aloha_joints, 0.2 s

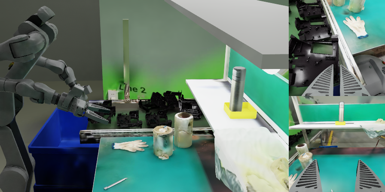R joints -128 4 8 -163 5 -17 7, 334 -261 362, 92 0 -38, -1 -100 -1, 119. L joints 120 22 -30 -134 -13 36 -27, 189 370 96, 48 -16 -86, -32 -95 -1, 17. Camera 440 -1764 1007, 5 94 -34, 100 -5 0
[2.102, 0.385, -0.518, -2.334, -0.224, 0.620, -0.465, 0.14, -2.241, 0.079, 0.141, -2.843, 0.088, -0.292, 0.118, 0.99]

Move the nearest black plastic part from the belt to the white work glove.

[2.166, 0.355, -0.587, -2.497, -0.268, 0.731, -0.469, 0.00, -2.241, 0.079, 0.141, -2.843, 0.088, -0.292, 0.118, 0.99]
